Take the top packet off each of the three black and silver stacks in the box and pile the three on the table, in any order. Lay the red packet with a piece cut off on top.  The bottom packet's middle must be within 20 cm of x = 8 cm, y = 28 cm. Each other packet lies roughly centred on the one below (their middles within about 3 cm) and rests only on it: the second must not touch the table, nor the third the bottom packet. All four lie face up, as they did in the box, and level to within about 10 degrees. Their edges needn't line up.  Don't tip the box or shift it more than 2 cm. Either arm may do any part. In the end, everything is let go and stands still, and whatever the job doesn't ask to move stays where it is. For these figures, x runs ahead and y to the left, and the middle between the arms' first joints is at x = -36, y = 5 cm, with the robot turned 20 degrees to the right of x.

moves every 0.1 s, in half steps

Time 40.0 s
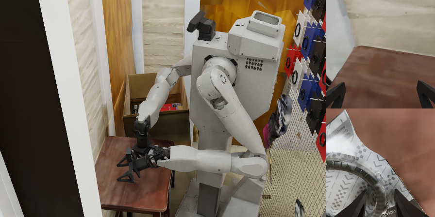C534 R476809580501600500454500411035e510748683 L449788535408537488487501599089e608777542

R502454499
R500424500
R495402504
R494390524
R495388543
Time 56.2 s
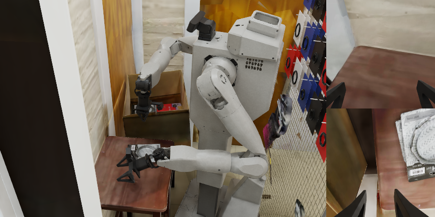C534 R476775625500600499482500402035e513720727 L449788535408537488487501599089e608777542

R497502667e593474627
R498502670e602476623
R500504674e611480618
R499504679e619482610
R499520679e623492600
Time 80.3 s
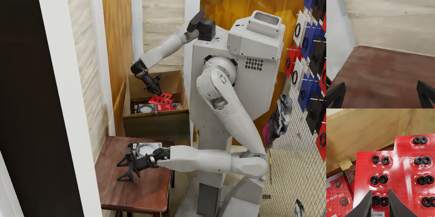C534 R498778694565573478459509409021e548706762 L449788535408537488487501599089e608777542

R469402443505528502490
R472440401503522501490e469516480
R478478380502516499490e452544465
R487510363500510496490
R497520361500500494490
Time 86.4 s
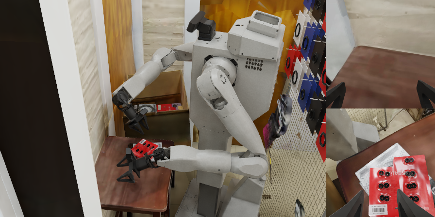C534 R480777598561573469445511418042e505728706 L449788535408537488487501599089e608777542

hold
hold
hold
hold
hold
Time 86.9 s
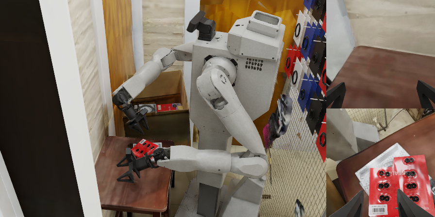C534 R480777598561573469445511418042e505728706 L449788535408537488487501599089e608777542

done
